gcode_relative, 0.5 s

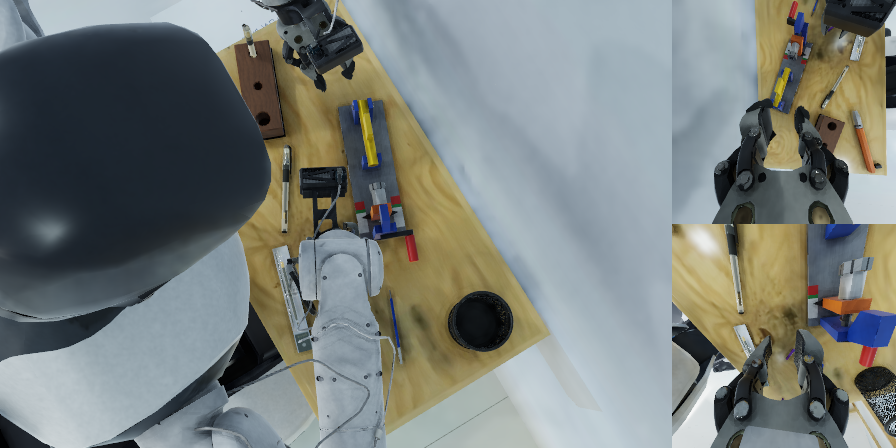R 246 -38 70, 12 28 -95, 89 -46 -2, 31. L 359 157 192, 8 -67 -73, -99 2 -12, 28. Camera 155 -197 1359, 8 14 -99, 86 -51 0

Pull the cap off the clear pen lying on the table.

T1 G91 G1 X0.6 Y112.9 Z-22.9 A-9.4 B4.6 C-3.0 S31.5
T2 G91 G1 X-11.4 Y36.1 Z35.6 A-27.5 B3.4 C7.4 S27.9
